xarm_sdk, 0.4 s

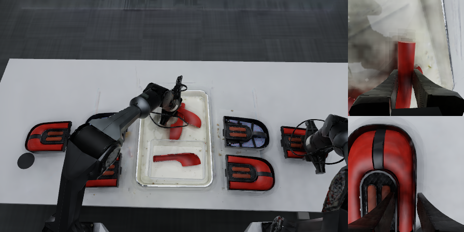R 242 -422 68, 2 -10 -99, -100 1 -2, 32. L 434 2 28, 29 -25 -92, 83 -41 37, 20. Camera 1 -2 856, 43 1 -90, 0 -100 -2
right.set_servo_cartesian([242.0, -422.4, 68.4, -178.7, -5.7, -90.8])
right.set_gripper_position(269)
left.set_servo_cartesian([434.2, 1.8, 27.9, 158.2, 4.8, 61.6])
left.set_gripper_position(174)

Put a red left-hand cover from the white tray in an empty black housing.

right.set_servo_cartesian([241.8, -421.2, 92.8, -178.6, -5.7, -90.8])
right.set_gripper_position(270)
left.set_servo_cartesian([434.3, 2.4, 67.7, 158.0, 4.9, 61.6])
left.set_gripper_position(0)
